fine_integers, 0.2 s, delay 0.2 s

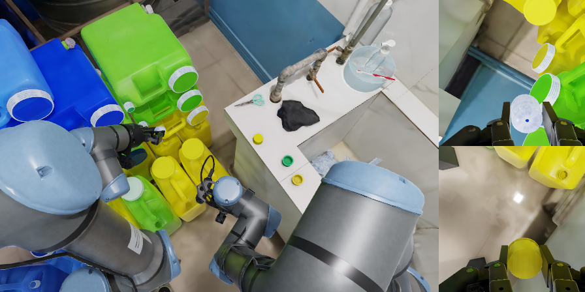R 295 50 -139, 0 0 -100, 98 -20 0, 32. L 475 325 9, 51 -31 -80, 25 95 -21, 32. Camera 154 27 877, 34 9 -94, 20 -98 -2
29513,4992,-13919,-24319,-19854,-52,3233,47452,32531,895,2396,25302,-3698,3223

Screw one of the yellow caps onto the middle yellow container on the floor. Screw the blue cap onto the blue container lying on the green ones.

30695,12163,-25080,-23869,-20383,-69,3,41624,42542,-3877,-2901,23754,-5843,29
